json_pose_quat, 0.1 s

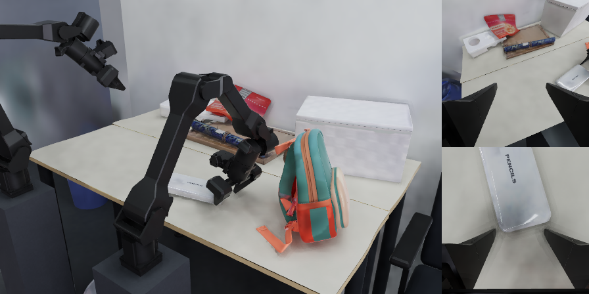R 372 -196 21, -1 41 -91, 100 -3 -3, 86. L 365 233 287, 68 -18 -72, -34 -94 -9, 86. Camera -426 -775 601, 73 55 -40, 60 -80 0
{"right": {"position": [0.372, -0.196, 0.021], "rotation": [0.154, -0.703, -0.680, -0.140], "gripper": 0.086}, "left": {"position": [0.365, 0.233, 0.287], "rotation": [0.023, 0.909, -0.178, 0.377], "gripper": 0.086}}

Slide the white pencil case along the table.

{"left": {"position": [0.365, 0.232, 0.287], "rotation": [0.024, 0.909, -0.178, 0.376]}}
